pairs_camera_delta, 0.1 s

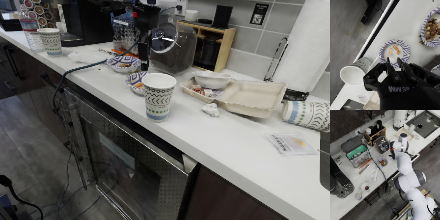R -65 -147 558, -9 82 56, 4 -56 83, 34. Camera 299, 9 -82 -56

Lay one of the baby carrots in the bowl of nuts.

position x=-4 y=+22 z=+18 grip=-8
